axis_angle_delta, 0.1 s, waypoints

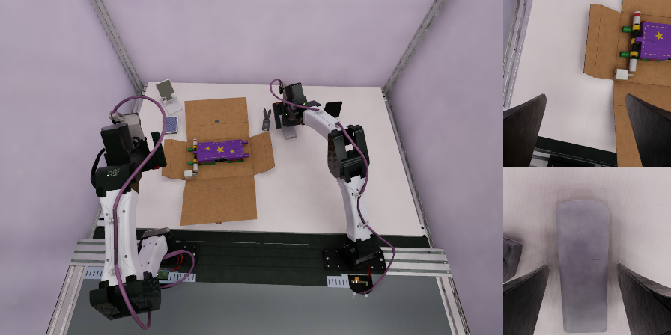R 553 -102 23, 62 17 -77, 27 -96 0, 73. L 235 357 230, 76 17 -63, 22 -98 1, 86. Camera -187 29 930, 49 1 -87, 3 -100 0

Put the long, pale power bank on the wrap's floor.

right rotation: 0.41 -0.52 -0.75 0.2; gripper: 3.3
left position: 0.0 0.0 0.0; rotation: 0.45 -0.36 0.82 0.3; gripper: 8.7
